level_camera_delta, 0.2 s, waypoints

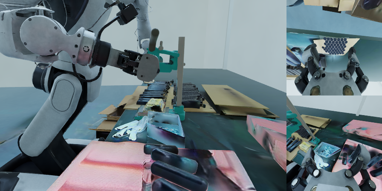R 21 53 487, 92 28 27, 28 1 -96, 120. L 27 240 1498, 0 100 0, 0 0 100, 92. Camera 268, 0 25 97, 100 0 0

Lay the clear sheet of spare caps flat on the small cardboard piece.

L499466501500500501515
